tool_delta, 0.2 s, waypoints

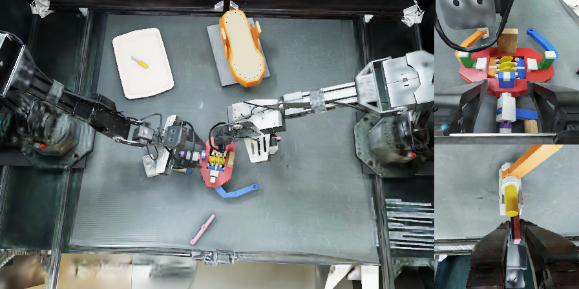R 159 857 262, 48 88 3, -5 -1 100, 9. L -38 878 226, 84 53 -14, -16 0 -99, 51. Camera 937, 1 96 28, 100 -1 0

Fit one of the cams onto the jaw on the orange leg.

R502501507500500500491 L504500489500503501501
